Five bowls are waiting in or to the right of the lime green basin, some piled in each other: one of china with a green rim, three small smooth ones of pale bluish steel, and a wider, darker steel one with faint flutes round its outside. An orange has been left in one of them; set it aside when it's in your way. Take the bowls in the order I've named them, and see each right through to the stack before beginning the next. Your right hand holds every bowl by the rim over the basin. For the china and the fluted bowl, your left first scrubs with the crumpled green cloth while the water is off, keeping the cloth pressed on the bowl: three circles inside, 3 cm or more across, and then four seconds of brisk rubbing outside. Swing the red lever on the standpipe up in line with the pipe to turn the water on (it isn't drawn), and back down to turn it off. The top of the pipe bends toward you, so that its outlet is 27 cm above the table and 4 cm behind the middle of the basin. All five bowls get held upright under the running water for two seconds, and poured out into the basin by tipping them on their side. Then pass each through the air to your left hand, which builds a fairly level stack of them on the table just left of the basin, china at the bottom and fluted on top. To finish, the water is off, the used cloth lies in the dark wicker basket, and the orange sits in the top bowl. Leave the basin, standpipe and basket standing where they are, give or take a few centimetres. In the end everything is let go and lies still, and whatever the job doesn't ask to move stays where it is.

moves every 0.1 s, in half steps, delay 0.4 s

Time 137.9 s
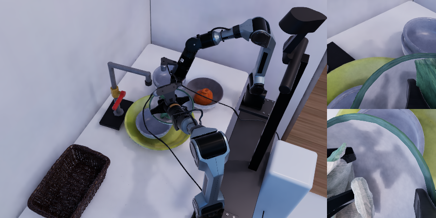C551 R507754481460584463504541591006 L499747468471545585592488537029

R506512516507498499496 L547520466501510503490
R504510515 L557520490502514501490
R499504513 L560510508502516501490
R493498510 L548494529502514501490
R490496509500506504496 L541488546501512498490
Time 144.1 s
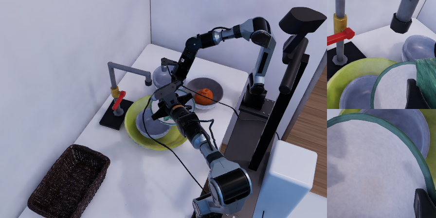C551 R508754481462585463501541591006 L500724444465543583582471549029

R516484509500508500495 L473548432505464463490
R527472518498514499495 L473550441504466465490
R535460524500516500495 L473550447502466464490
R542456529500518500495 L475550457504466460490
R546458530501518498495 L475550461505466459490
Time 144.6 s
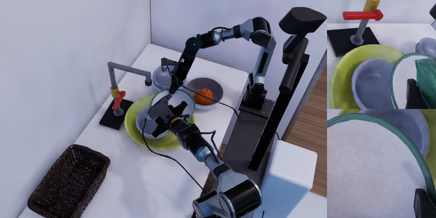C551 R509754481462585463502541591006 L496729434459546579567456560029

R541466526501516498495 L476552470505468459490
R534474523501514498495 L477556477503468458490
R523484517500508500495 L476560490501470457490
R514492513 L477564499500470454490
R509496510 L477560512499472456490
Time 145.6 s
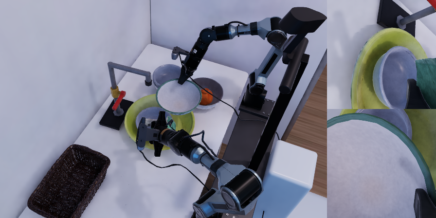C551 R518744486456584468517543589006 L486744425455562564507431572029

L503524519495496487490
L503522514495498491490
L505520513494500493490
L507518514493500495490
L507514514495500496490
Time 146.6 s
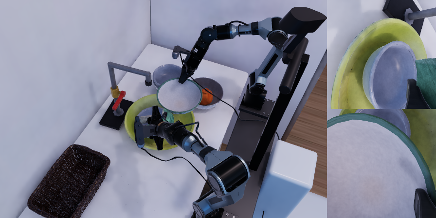C551 R519744486456584468517543589006 L486748433459568561488430570029

L499514497
L499512497
L501508498
L501504498
hold
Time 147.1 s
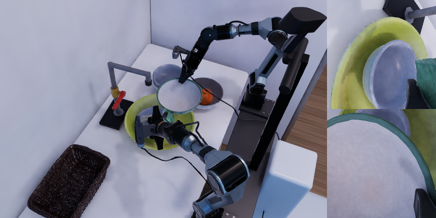C551 R519744486456584468517543589006 L486749433459568561488430571029

hold
hold
hold
L504500506
L506500511
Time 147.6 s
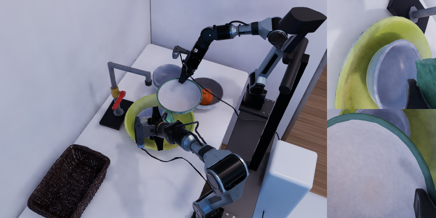C551 R519744486456584468517543589006 L486750432460570560488431572029

L506500511
L505500513
L507500514
L506500511
L507500514
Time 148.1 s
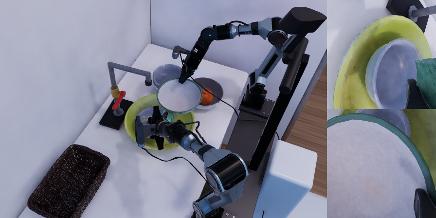C551 R519744486456584468517543589006 L486750433460570560488432572029

L508498517
L508496517
L500500500500500500490
R497498497 L500500500
R497498497
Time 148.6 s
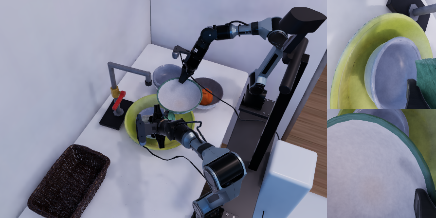C551 R519744487456584469517542589006 L487751435460570558488433573029

R497498497
hold
L481494524503496499490
L462490547504492500490
L457486554506492501490
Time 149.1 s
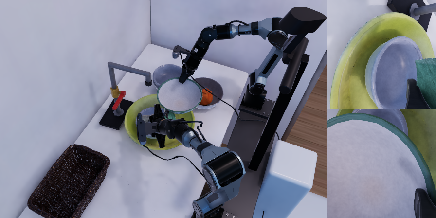C551 R519744487456584469517542589006 L487751435459571558488433573029

L492480518510498502490
L526478481512504503490
L538480468510506502490
R498500504 L556482470510510502490
R499500508 L572484474508514501490
R497500507 L562488483506512501490
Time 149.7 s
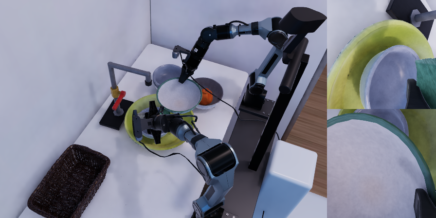C551 R519744486456584468517543589006 L484753438458572555486435574029

R498500506 L510486507506502501490
R498500504 L462484527508494501490
L455484529508492501490
L448486545508490501490
R503502497 L444486559506490501490
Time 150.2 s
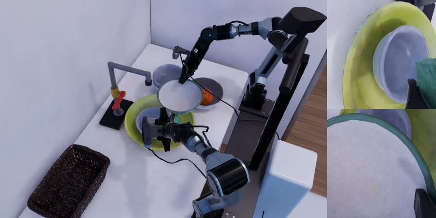C551 R519744486456584468516543589006 L493752432461571558490434574029

R503502497 L451486558506490501490
R503502497 L488482517508498501490
R503504497 L527480479510504502490
R503504497 L537482466509506504490
L555482469510510502490
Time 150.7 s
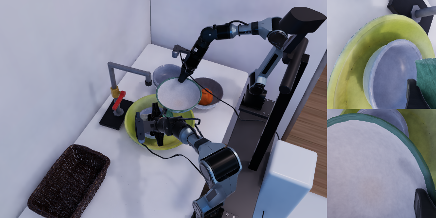C551 R518743487455584469518543589006 L483753440458572555485435574029

L570486473506514501490
L563490481504512500490
L511490505506504501490
L463488525506494501490
L454486526506492501490
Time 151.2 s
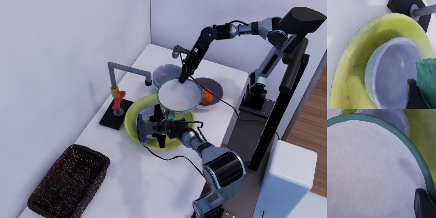C551 R519743486456584468516542589006 L489751435459571558488433573029

L448484545508490501490
L446486560506490501490
L453488558506490501490
L489482519508498501490
R503500497 L526478481510504502490
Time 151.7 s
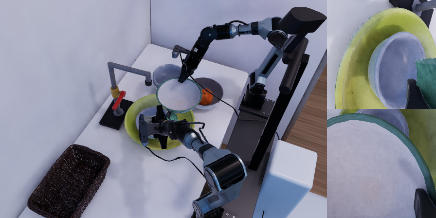C551 R518743487455584469517542589006 L488752435460571557488434574029

R503500497 L536480467509506504490
L555482467510510502490
L571486472508514501490
L563490481506514501490
L511488505506504501490
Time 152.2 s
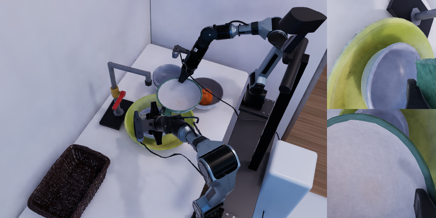C551 R518743487456584469517542589006 L485752438458572556486434574029

L463488525506494501490
L454488526506490501490
L448488545506488501490
R504502495 L444486559507488499490
R503502497 L451486559506490501490
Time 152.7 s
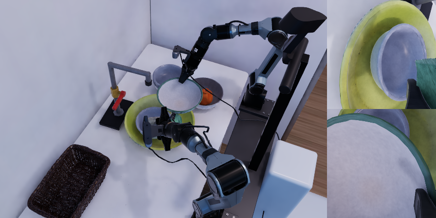C551 R518743487455584469518542589006 L492751434461571559491434574029

R503502497 L488482517508498501490
R503502497 L526478481510504502490
R502502496 L536480467509506504490
L555480469510510502490
R496498505 L572484474508514501490
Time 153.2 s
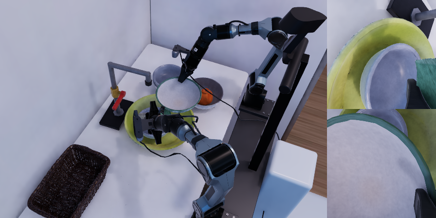C551 R518743487455584469518543589006 L483753440458573555485435575029

R496496505 L564488484508514501490
R496496505 L513488506506504501490
R494496504 L464484528508494501490
R494496504 L455484529508492501490
L450484546508490501490
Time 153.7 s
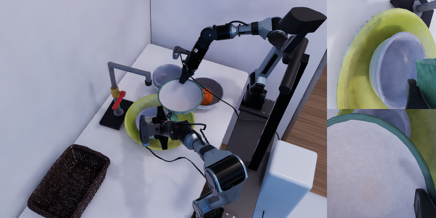C551 R519744486457584468515542589006 L493752432461571558490434574029

L448486560509490499490
L452486560507490499490
L489482519508498501490
L526478481510504502490
L538478468510506502490
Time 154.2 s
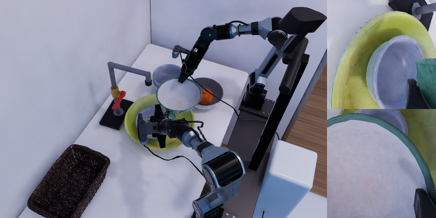C551 R518744487455584469518543589006 L487752436459572556487434574029

L556480470510512502490
R497498503 L571484476508516501490
R497498503 L562488483508514501490
R496498505 L510486507508502501490
R496498505 L464484528508494501490
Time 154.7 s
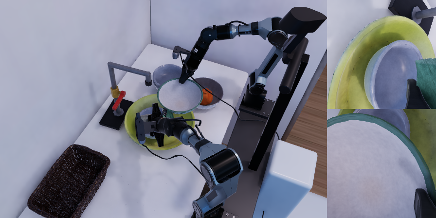C551 R519744486456584468516542589006 L487752435459571557487434574029

R497498503 L455484529508492501490
L448484545508490501490
R503504497 L446486560506490501490
R503502497 L452486560507490499490
R503502497 L489482519508498501490
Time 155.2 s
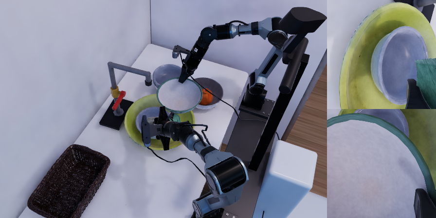C551 R518743487455584469517542589006 L490752435460571558489434574029

R503502497 L526478481510504502490
R503502497 L536480467509506504490
L556480470510510502490
L572484474508514501490
L562488483506514501490
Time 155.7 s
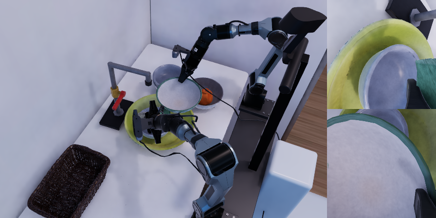C551 R518743487455584469517542589006 L484753440458572555485435575029

L513486506506504501490
L463484525508494501490
L455486529508492501490
L450486546508490501490
R503502497 L446486560507490499490
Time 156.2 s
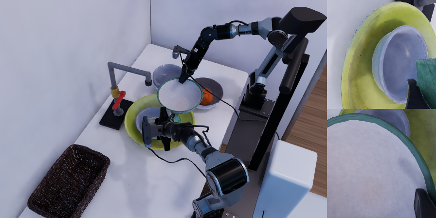C551 R519743486456584468516542589006 L493752433461571558490434574029

R503502497 L453486558507490499490
R503502497 L489482519508498501490
R502502496 L526478481510504502490
R502502496 L536478467509506504490
R500502500 L536456452509504504490
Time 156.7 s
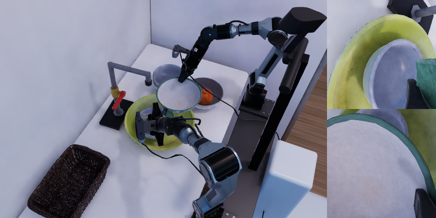C551 R518743487455584469518542589006 L485753439459572555486435575029

L532438442508504501490
R498500504 L533424429506502501490
R498500504 L531422422
R497500503 L522452444
L510478467
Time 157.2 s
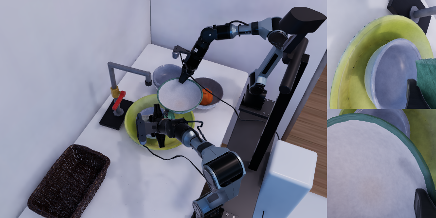C551 R519744486456584468516542589006 L488748433458570558488432573029

L503492488
L499494493
L498494495
L500494496
L499494497
